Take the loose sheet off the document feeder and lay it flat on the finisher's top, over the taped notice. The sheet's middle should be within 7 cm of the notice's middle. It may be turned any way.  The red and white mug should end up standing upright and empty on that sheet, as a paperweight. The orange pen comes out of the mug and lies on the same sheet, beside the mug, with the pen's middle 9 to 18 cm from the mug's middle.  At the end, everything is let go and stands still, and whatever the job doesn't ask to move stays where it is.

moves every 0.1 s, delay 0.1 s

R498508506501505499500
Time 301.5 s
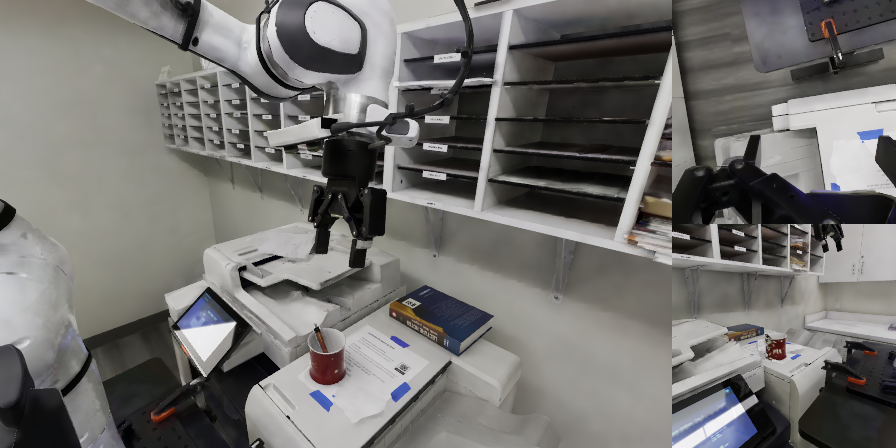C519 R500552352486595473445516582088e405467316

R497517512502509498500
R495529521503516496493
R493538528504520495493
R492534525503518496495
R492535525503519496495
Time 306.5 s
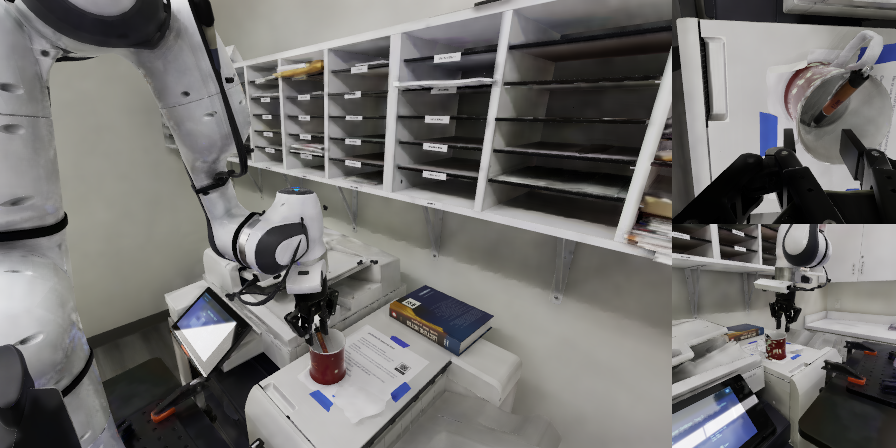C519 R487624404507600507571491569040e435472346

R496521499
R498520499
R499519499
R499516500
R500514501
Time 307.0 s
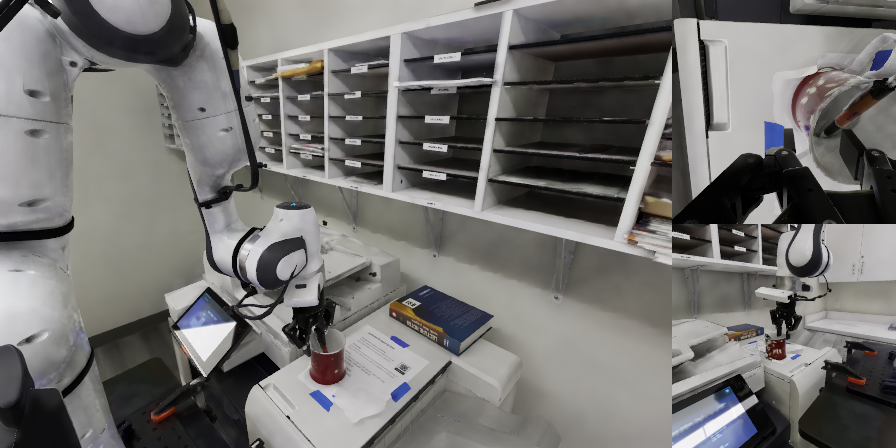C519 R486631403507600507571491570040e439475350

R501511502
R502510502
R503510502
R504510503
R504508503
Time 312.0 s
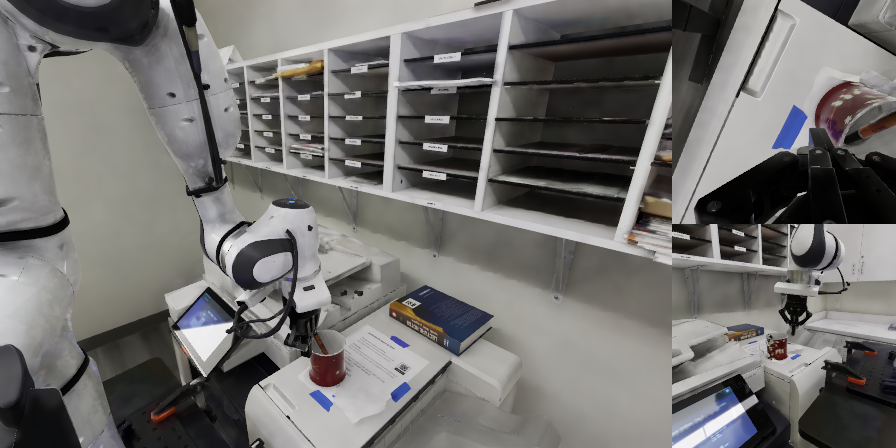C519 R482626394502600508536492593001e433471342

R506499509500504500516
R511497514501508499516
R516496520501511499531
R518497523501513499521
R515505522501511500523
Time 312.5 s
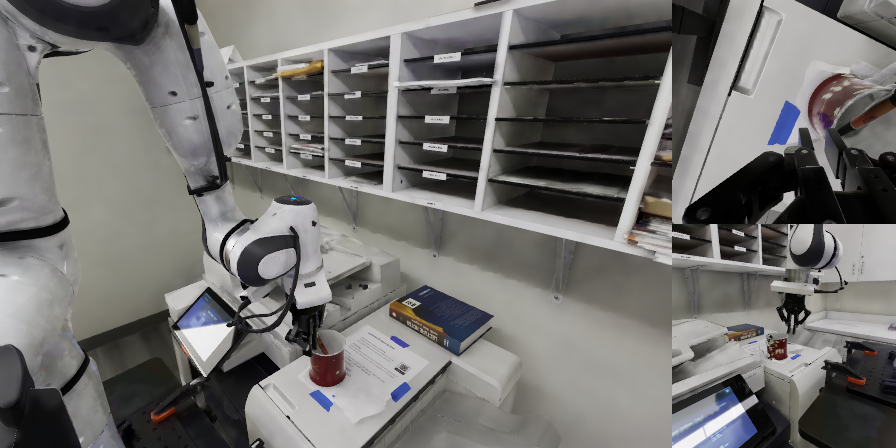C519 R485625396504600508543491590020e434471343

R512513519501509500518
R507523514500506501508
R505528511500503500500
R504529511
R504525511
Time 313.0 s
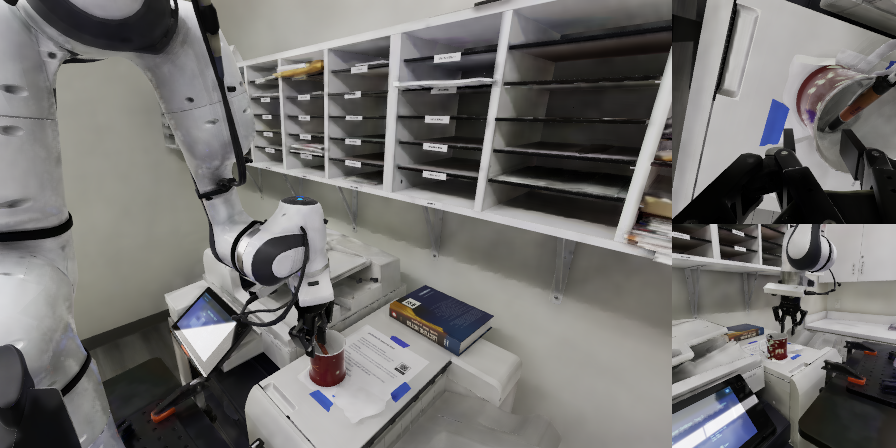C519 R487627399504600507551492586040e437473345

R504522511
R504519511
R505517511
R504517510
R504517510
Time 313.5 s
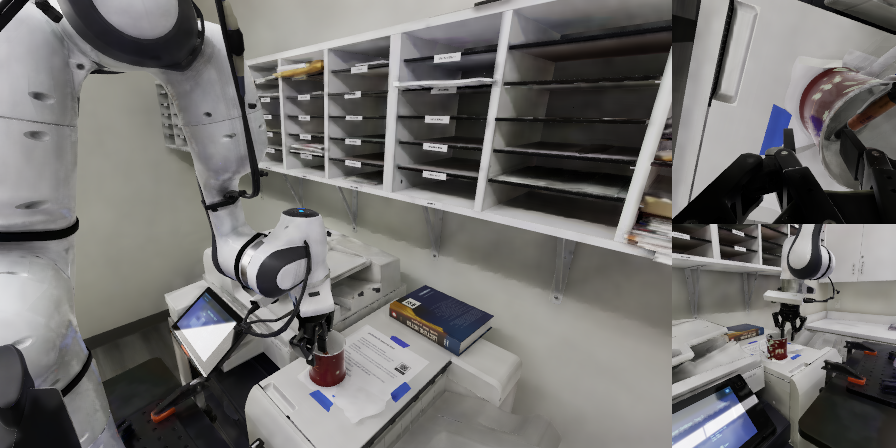C519 R487633399504600506551493585040e442475349

R504517510
R503514510
R503511510
R503508510
R504507509
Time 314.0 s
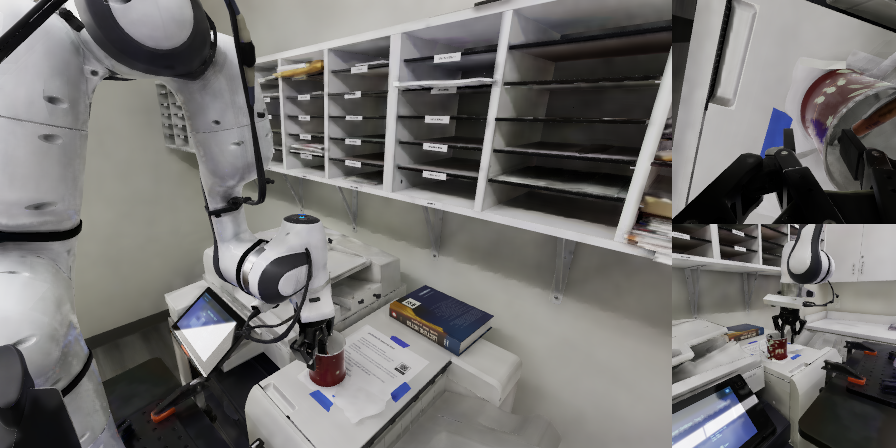C519 R487636399504600506552493585040e444477351

R504506509
R503506507
R501505505
R501503503
hold
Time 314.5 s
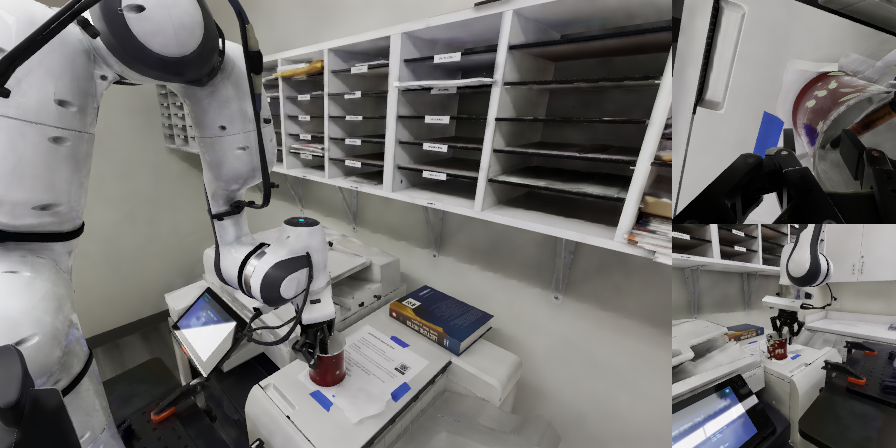C519 R488637401505600508551491585040e446478353

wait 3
R499499499
R499499499
R499499499
R499499499
R499499499
R499499499
R499499499
R499499499
R499499499
R499499499
R499499499
R499499499
R499499499
R498499497500500501490
R497499495500500501490
R497498495500500501463
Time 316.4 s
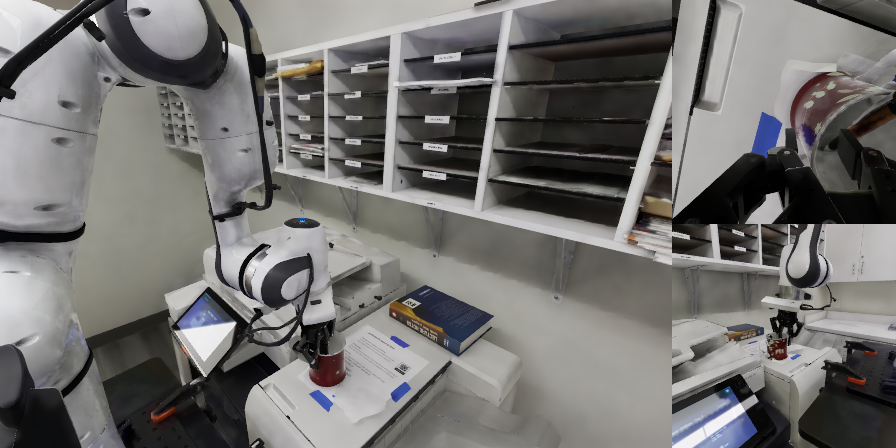C519 R488638402505600508551491585034e446479353

R498498496500500501470
R499498497501500500473
R499498497501500500483
R500498498501500500493
R500498498501500500494
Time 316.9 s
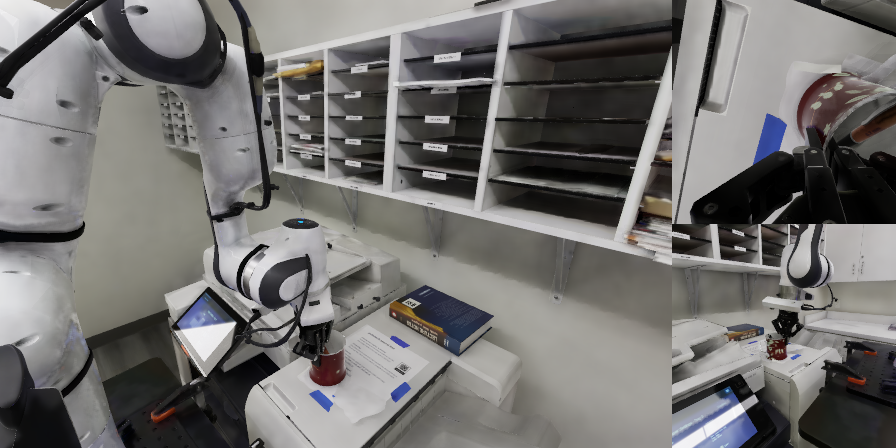C519 R488638401505600508552491585006e446479353

R501498499501499500494
R501498500500499500494
R501498500
R501498501
R501498501
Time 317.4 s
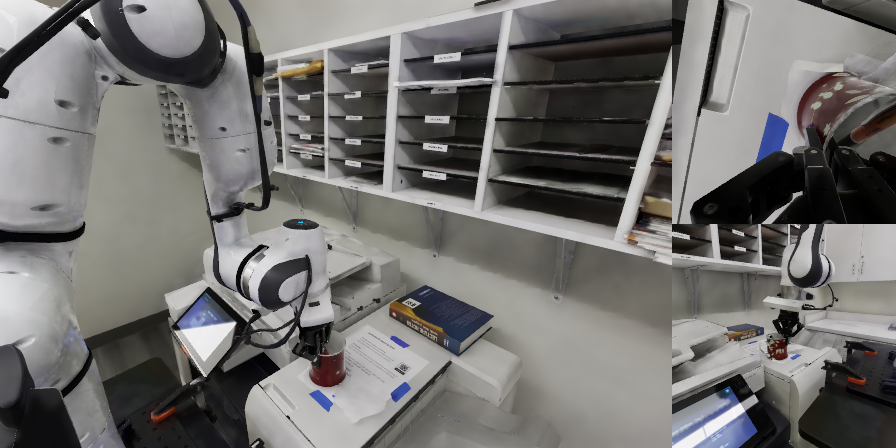C519 R488638400504600508552491585006e446479352

hold
hold
hold
hold
hold
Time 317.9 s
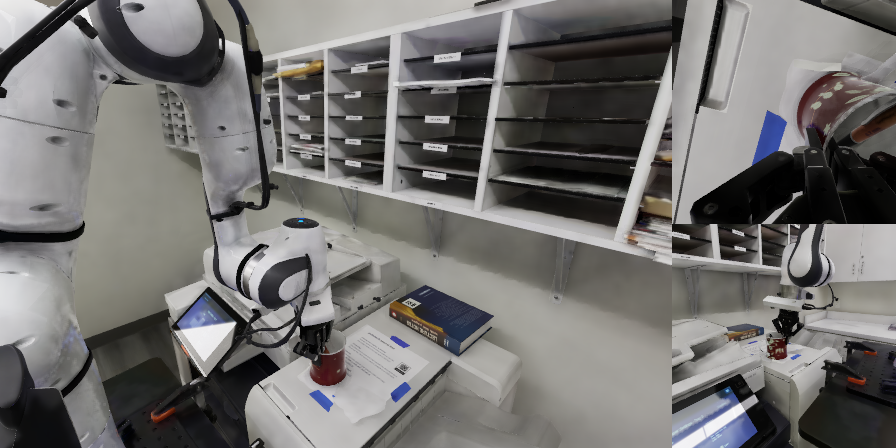C519 R488637400505600508551490586006e445478352

R499488500
R499475500
R497468497500496501494
R496465492500491500494
R494473485500485500494
R492482481500481500494
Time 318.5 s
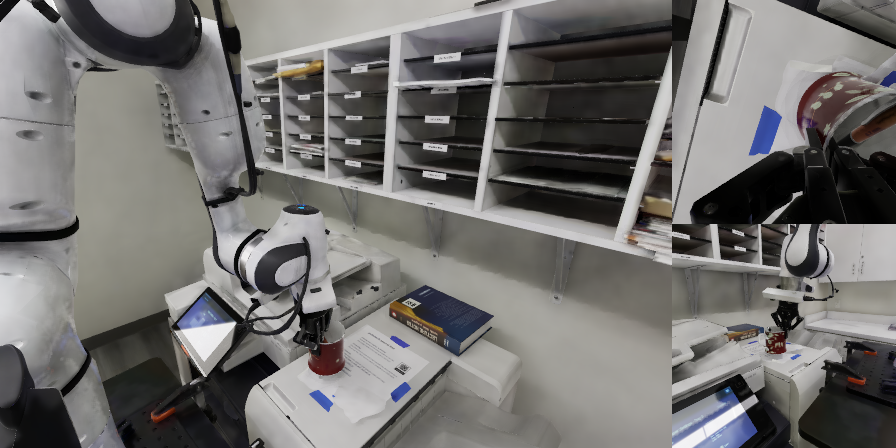C519 R487630401504600509546490588006e441474347

R490490480499478500495
R490495480499476500494
R490497482500476500494
R491497483500476500494
R491497484500476500494
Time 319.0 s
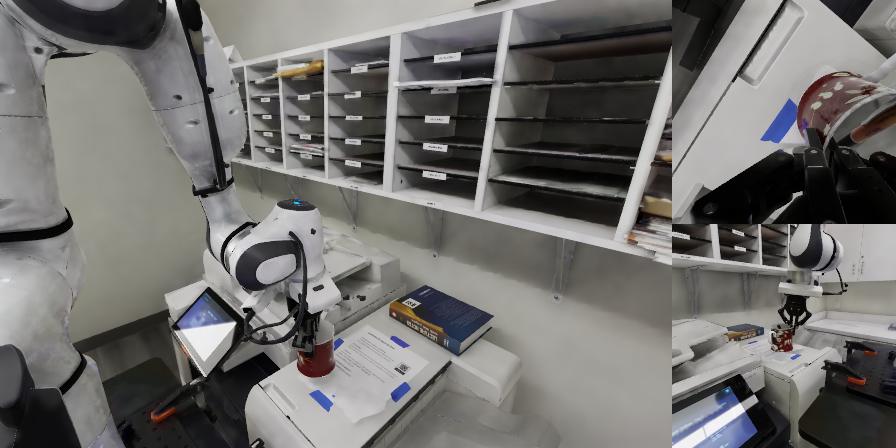C519 R484627394501600509518491598006e435471342

R492498484500476500494
R493503486500478500494
R494507488500481500494
R497513493500487500494
R499516498500493500494
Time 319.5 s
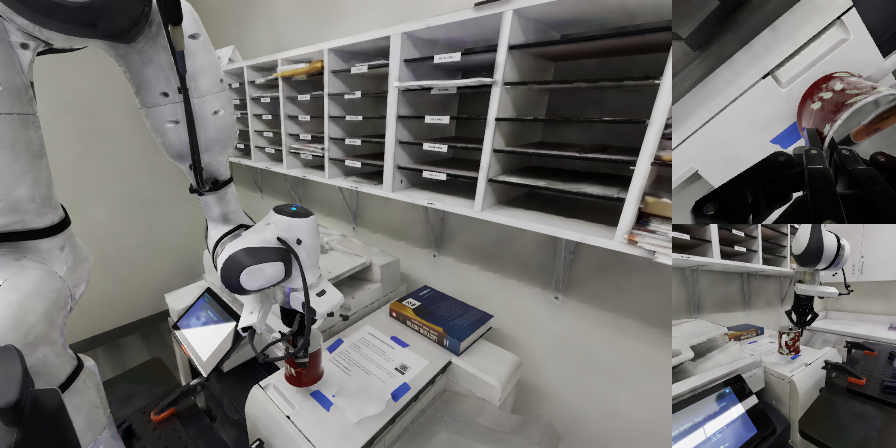C519 R481628388499600509490491599006e433470341

R502518502501496500494
R504516504
R505516504
R506516504
R508516504
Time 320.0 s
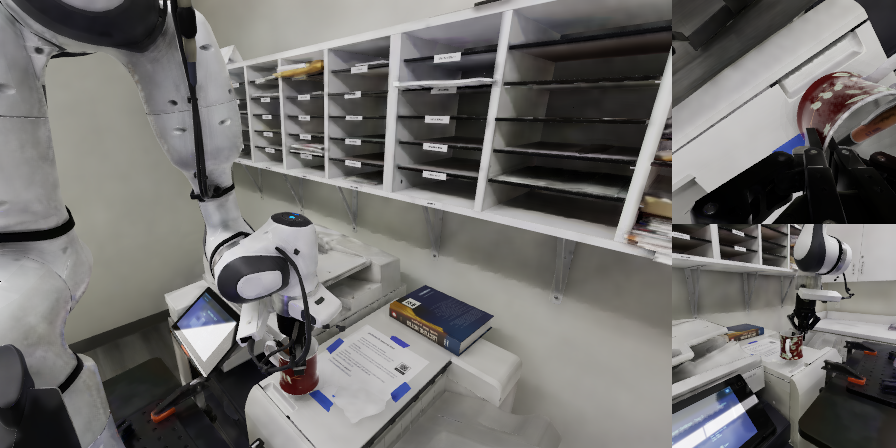C519 R479631386497600508485491598006e436471342

R508517504
R507517505
R507515507
R506512509
R507509510
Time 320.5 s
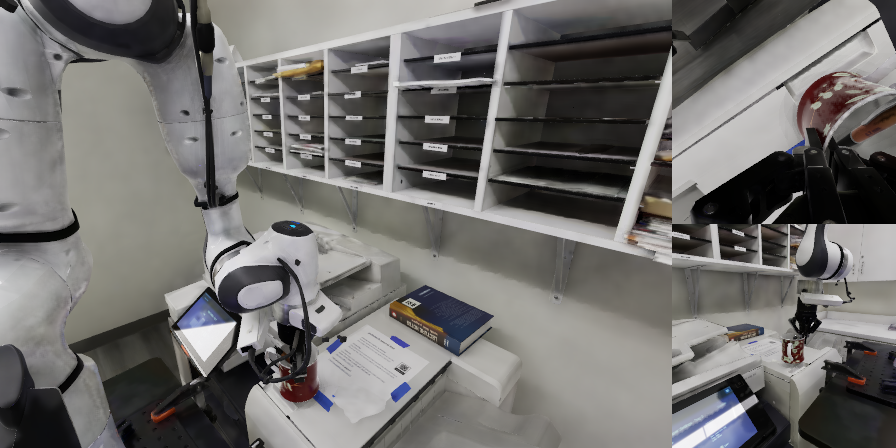C519 R479634385497600508485491598006e440473343

R507507510
R508506509
R507506509
R506506508
R503505506
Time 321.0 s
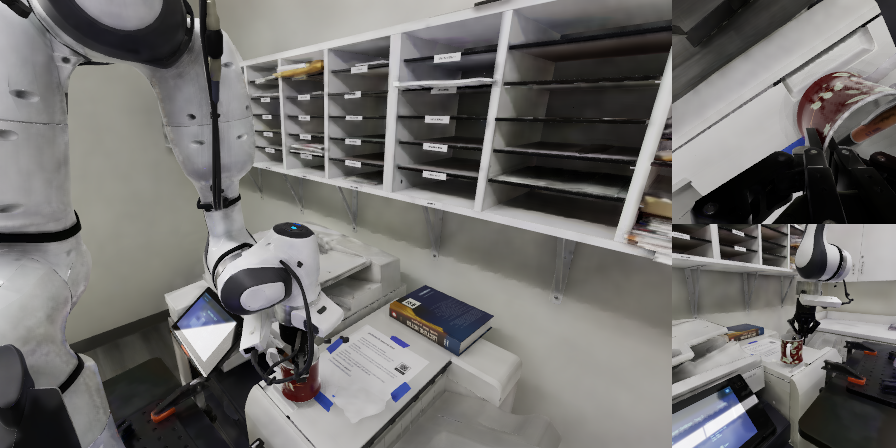C519 R480635386498600509484491598006e442474344

R501503504
hold
hold
R500498499
R500498498
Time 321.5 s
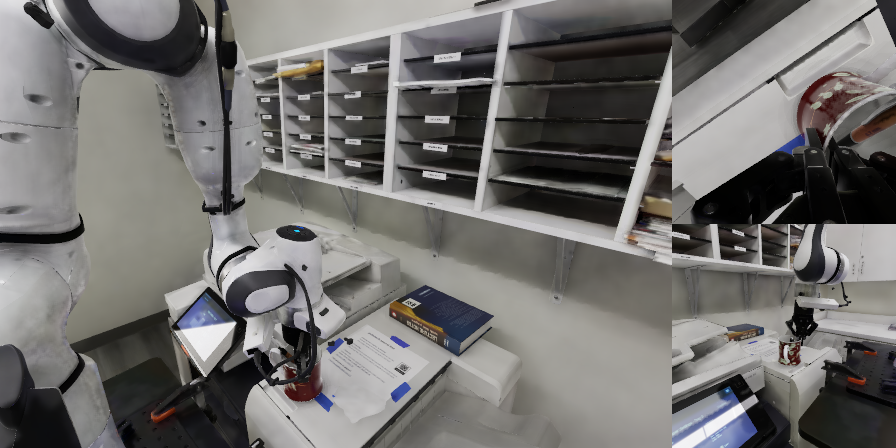C519 R481637388498600509485490598006e444475345

R500498498
R500498498
R500498498
R500498499
R500498499
R500498499
R500498499
R499498499500500500532
R499498498500500500532
R498499498500500500530
R497501498499500500521
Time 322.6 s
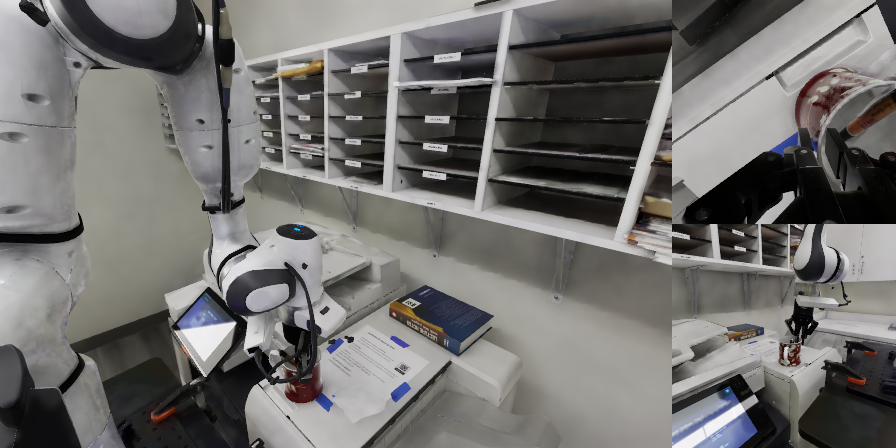C519 R482636388499600510485490598022e444475345

R496502497499500501511
R496502498
R497502499
R498501500
hold
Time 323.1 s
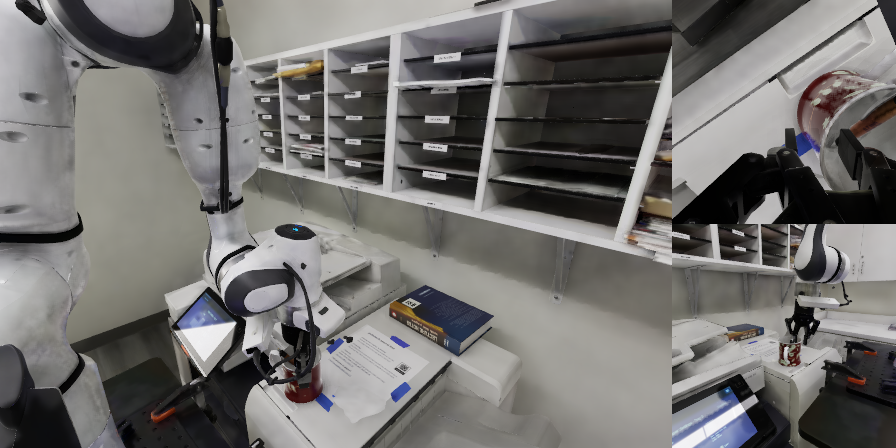C519 R481636387498600509485491598038e444475344

hold
hold
hold
hold
R500486500
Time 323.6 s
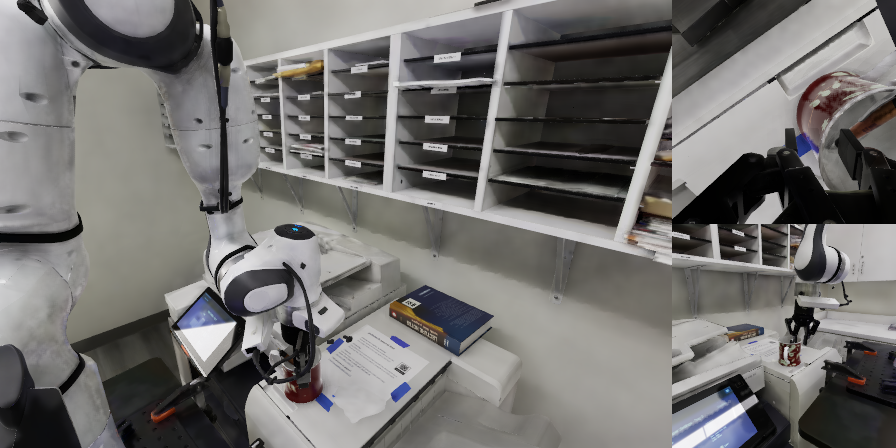C519 R481636387498600509485491598038e443474344

R501471500
R501453504
R502440506502500500500
R500441516505500501500
R499448525507500503500
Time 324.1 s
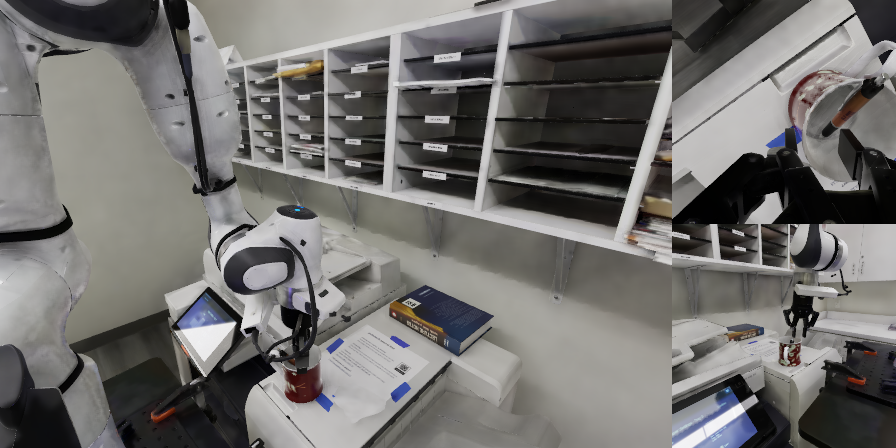C519 R480626389496600509487491599038e433470341

R497463536509500505500
R497476545511500506500
R496485551512500507500
R496490554513500508500
R497492556513500509500
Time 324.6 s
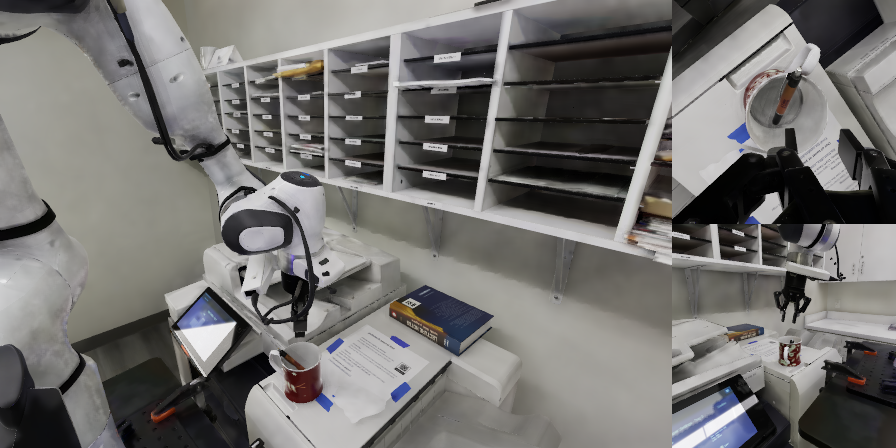C519 R479613401492598519491480598038e421467338

R498494558513500510500
R500498546510500508500
R501499547511500507500
R500499549512501508500
R499497555513501508500
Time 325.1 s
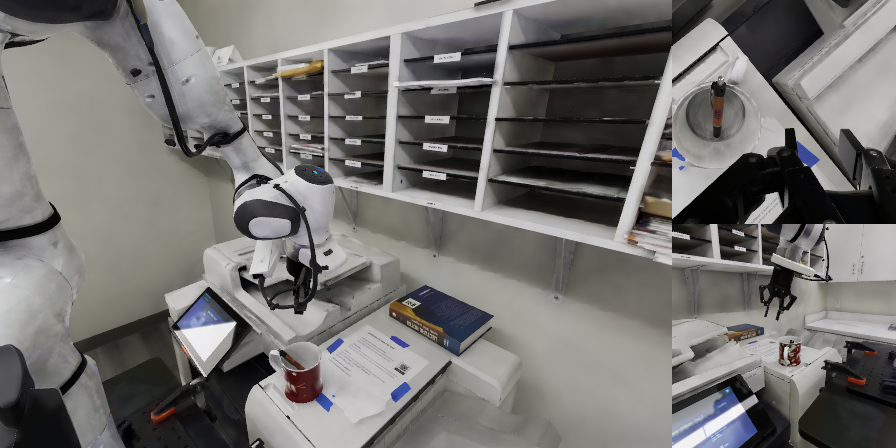C519 R477609417484594530496469595038e425468340

R500498545510500507500
R500498546510500507500
R500498549511501507500
R500497555513501508500
R501500545511501506500
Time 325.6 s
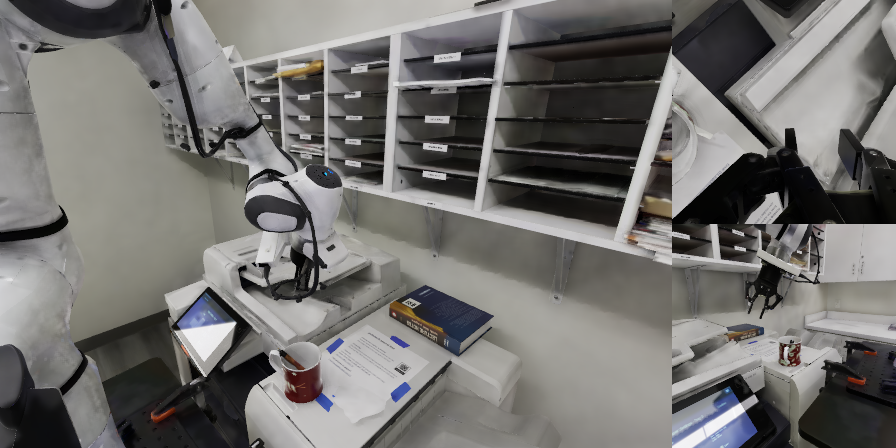C519 R475606431478589541502459591038e430470344

R501501547511501506500
R501502549511501507500
R500501555511501507500
R501502546510501506500
R502504547509501505500
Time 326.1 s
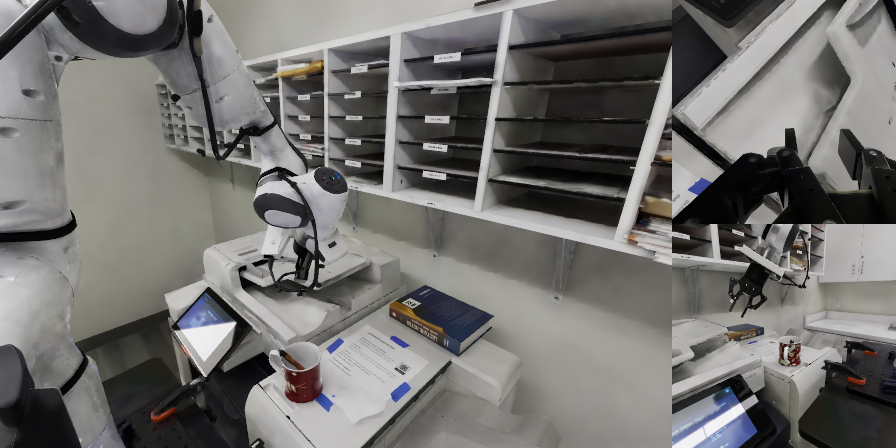C519 R474604446472582550507450586038e436473348

R502505550509501505500
R502505555510502506500
R503506546509502505500
R504510547508502504500
R505513549507502503500
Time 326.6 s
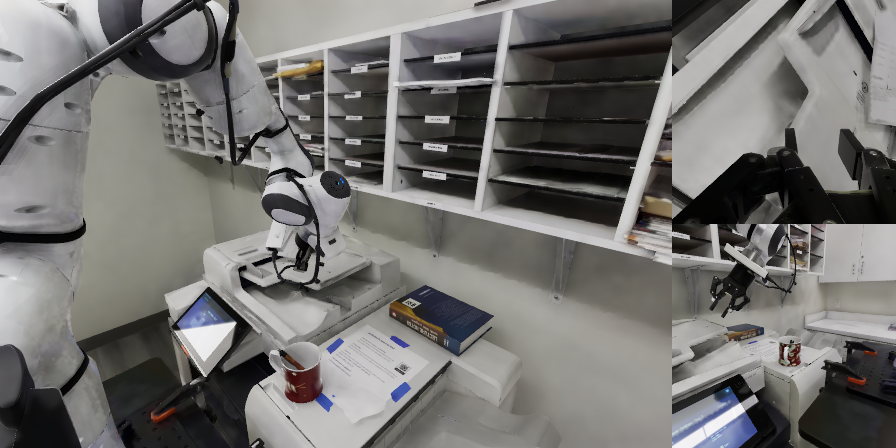C519 R472603461468576556511444582038e442477353

R505515555507502502500
R506514546506502501500
R506518546504503501500
R507519544503503501500
R508520543502504500500
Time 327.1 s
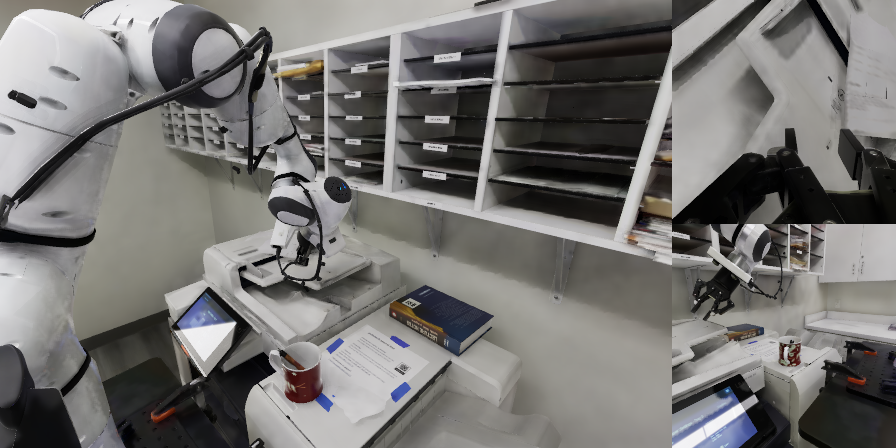C519 R470605475465573559511441580038e448483360

R508520539501504500500
R509519531501504500500
R510518526500503500500
R511517521500503500500
R512516519500503500500
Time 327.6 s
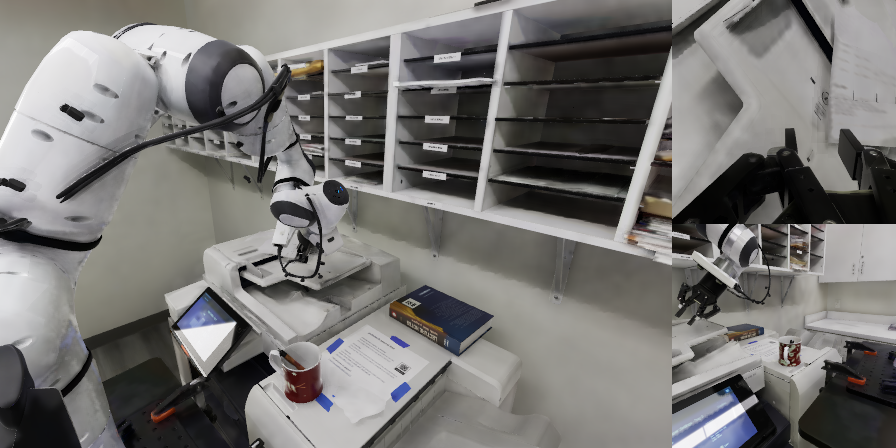C519 R469608485465572560512440579038e452489366

R511515517500503500500
R510515516500504500500
R509515516500504499500
R509515515500503499500
R509515513500503499500
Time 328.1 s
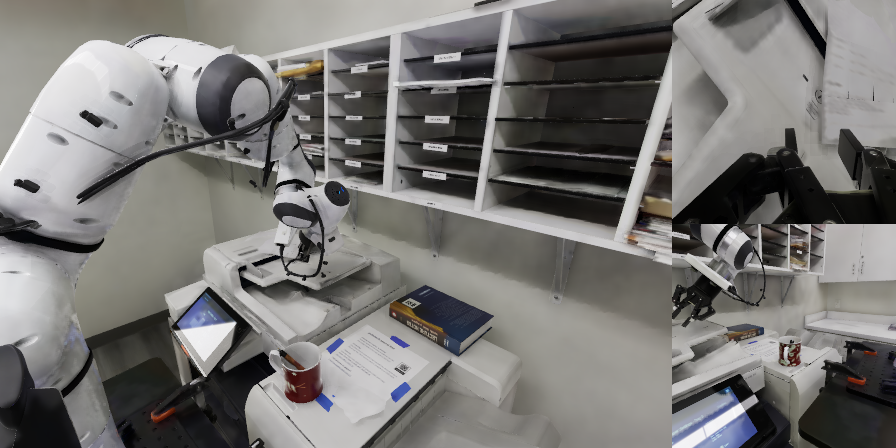C519 R469609490465571560512439579038e453492368

R510514510500503500500
R511513507499504500500
R511512505499504500500
R510511505499503499500
R509511505500503499500
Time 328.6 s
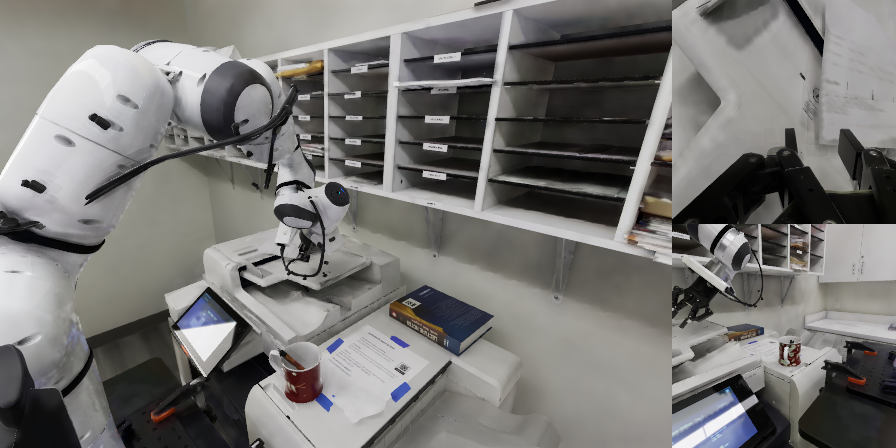C519 R470610491465572560512439579038e453494370

R507510504
R504508503
R502504502
hold
R500498501
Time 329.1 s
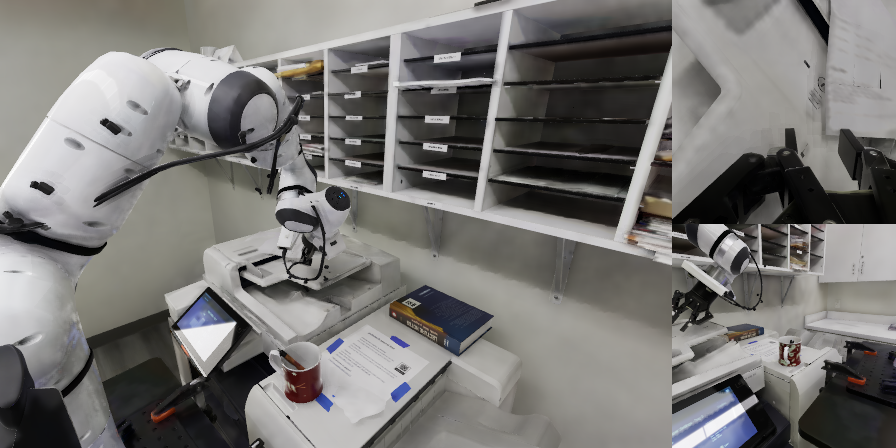C519 R472613492467572561514440579038e455496371

R499497500
R499498500
R498498499
R498498499
R499498499
R499499498
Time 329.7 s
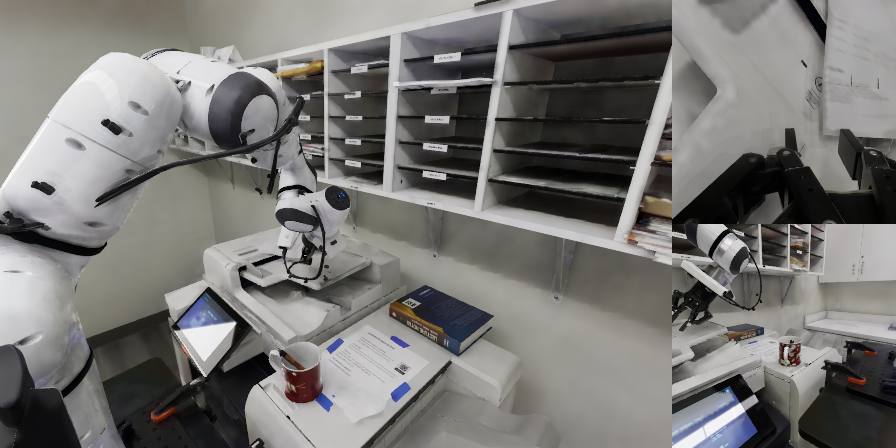C519 R472613493467572561514440578038e455496371

R500499498
R500499498
R500499498
R500499498
R500499498
R500499498
R500499498
R500499498
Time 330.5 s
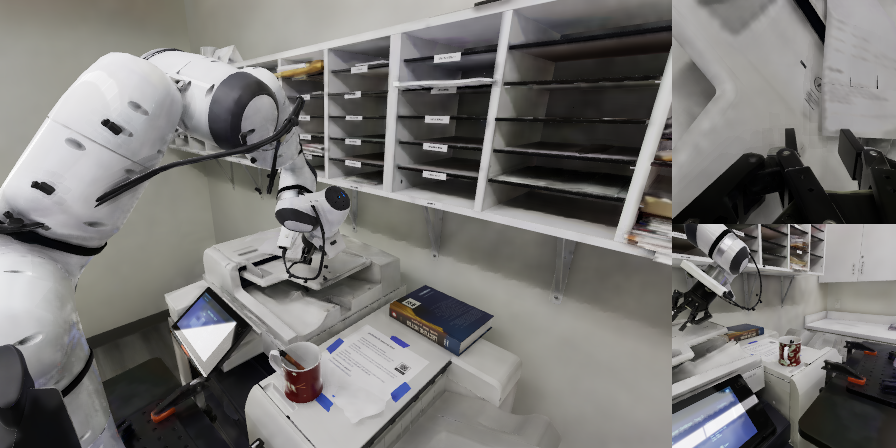C519 R472613493467572561514439578038e455496371

R500499498
R496505505
R492512513
R489518521
R487525528
R489524533
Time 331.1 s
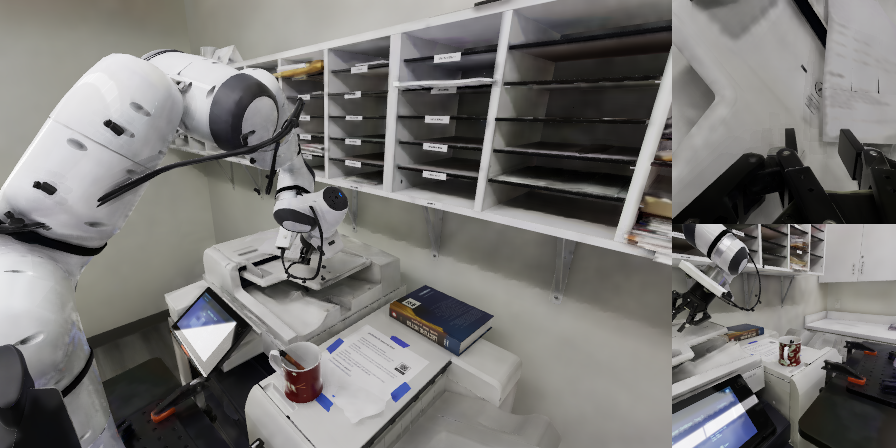C519 R470614494467572561513439578038e454497373

R491522534
R494518533
R496515531
R499512524
R499511522
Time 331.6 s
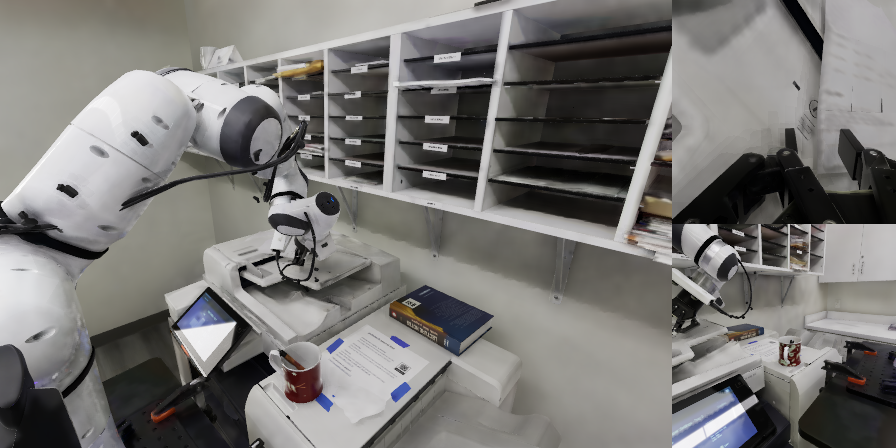C519 R465618502466571562512438578038e454502378

R500511520
R499511520
R500511517
R500512516
R500512516
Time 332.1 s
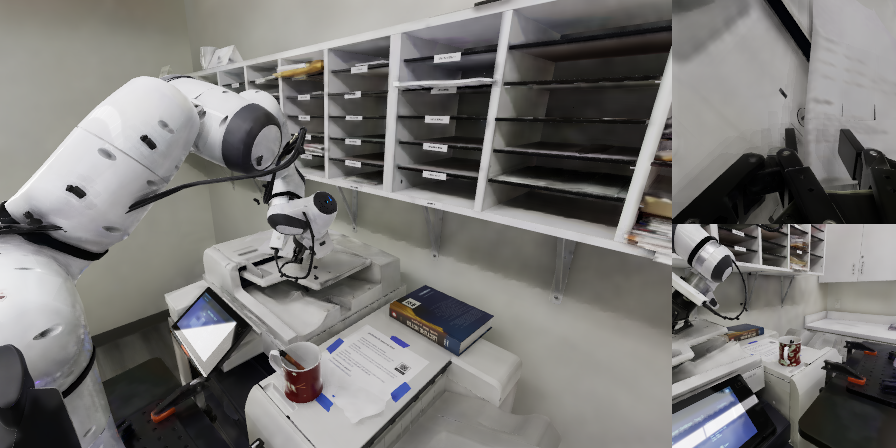C519 R463618506466571562513438577038e453504380

R500512516
R499512517
R500512515
R501512513
R502512510
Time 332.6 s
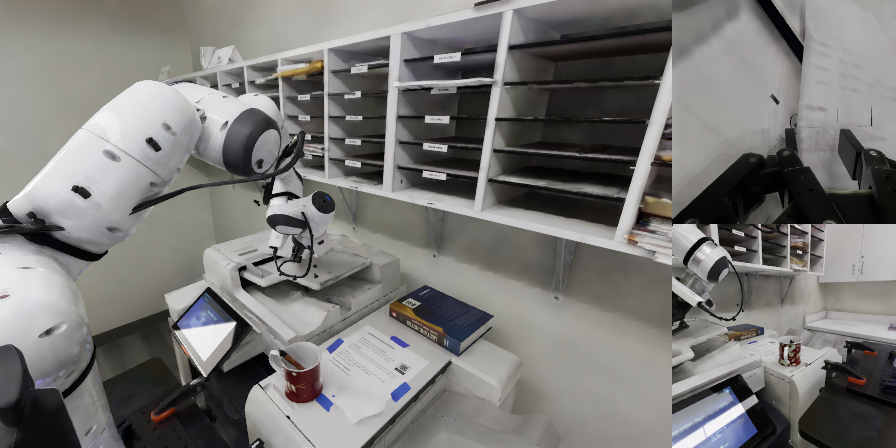C519 R462618509466571562513438577038e453506382

R503511509498501500462
R503511508498501500462
R503510508498501500465
R502509507498501501475
R501507505499501501485
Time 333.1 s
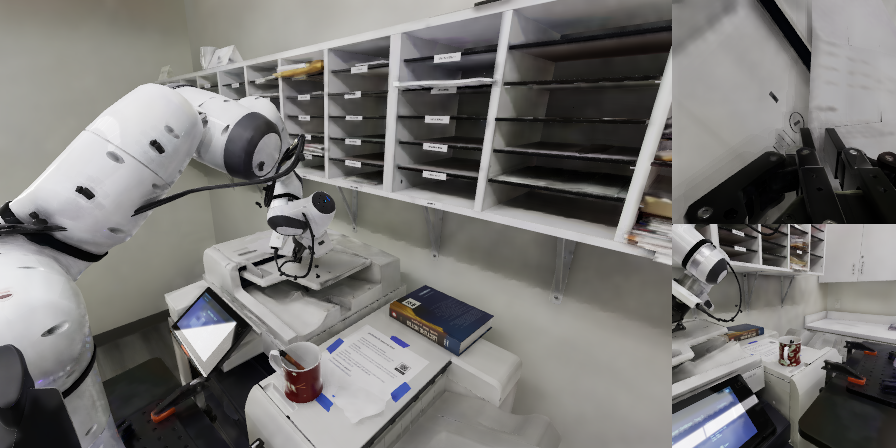C519 R462620510467571562513439578012e453507383

R500503503500501501491
R500500501500500501491
R501498500500500500491
R500498499
R499498498
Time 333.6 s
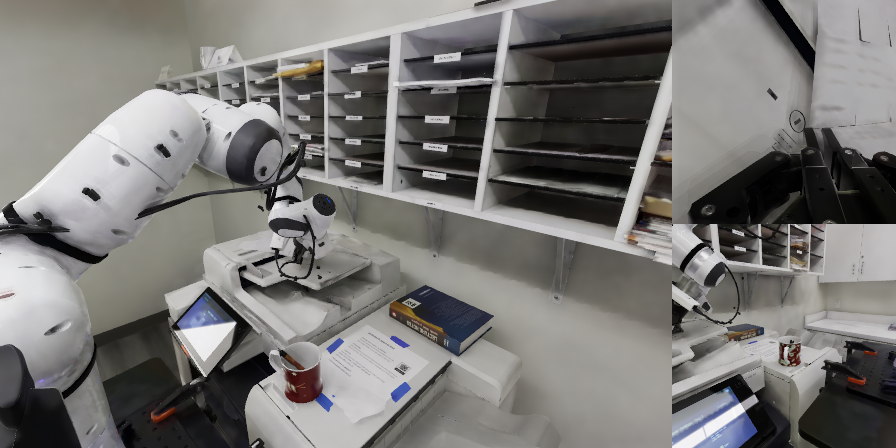C519 R463621512467571562514439578010e453510384

R499499498
R499499498
R499499498
R499499498
R499499498
R499499498
R499499498
R499499498
R499499498
R499499498
R499499498
R499499498
R499499498
R499499498
R499500498
R499500498
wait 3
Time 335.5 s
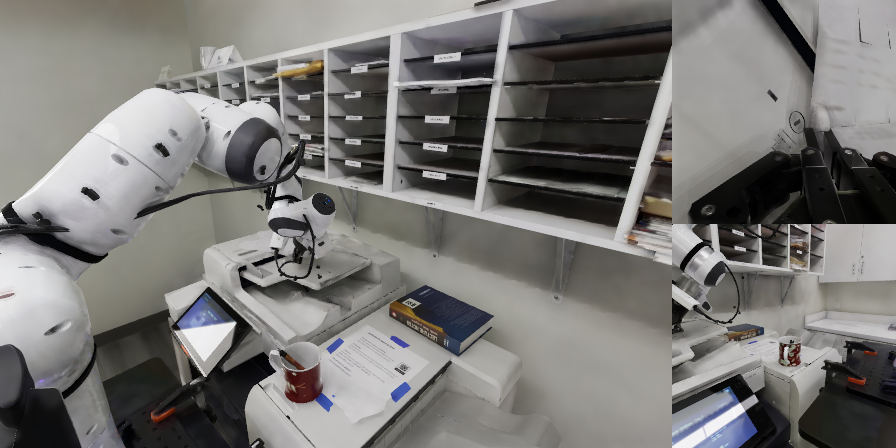C519 R462621512467572561514439578010e453509384

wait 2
R505492490500503500491
R510484480500506499491
R516477469500510498491
R520473462500513497491
R513478468500510497491
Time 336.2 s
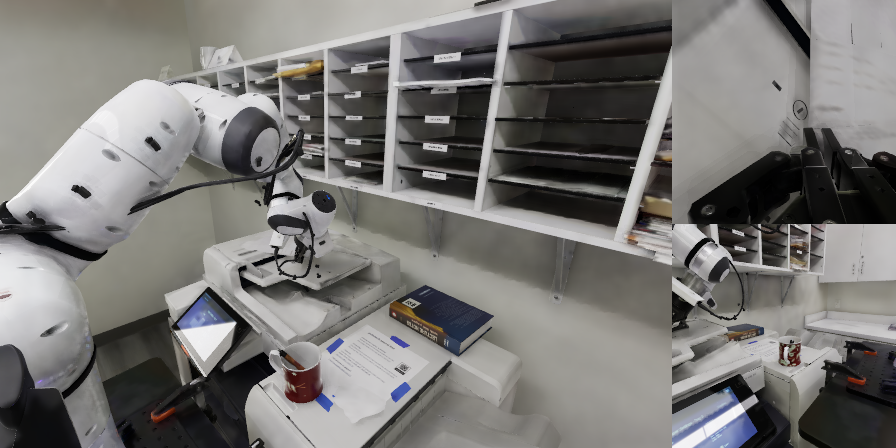C519 R466618507470572562518440578010e452505381

R513482465500510496491
R514485463499511496491
R512490469500509496491
R515491466500510496491
R517491463500511495491
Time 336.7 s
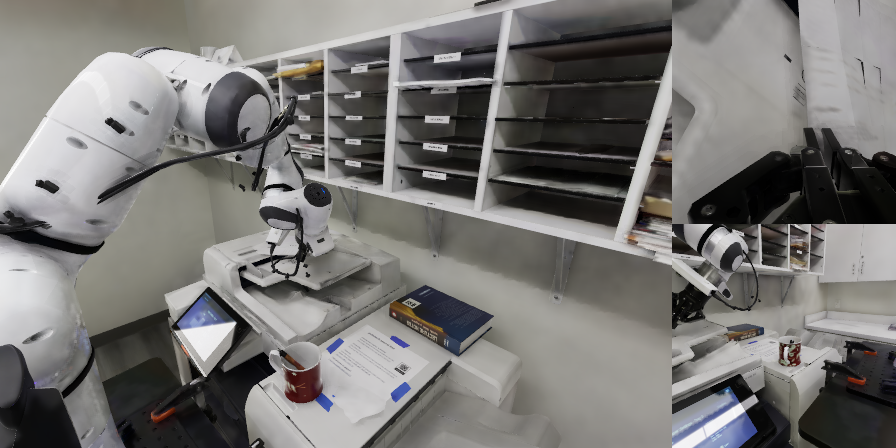C519 R472612495481574564526441576010e451495373

R521491459499512495491
R515492468499509496491
R515491467499509496491
R516491465499511495491
R519491461499512495491
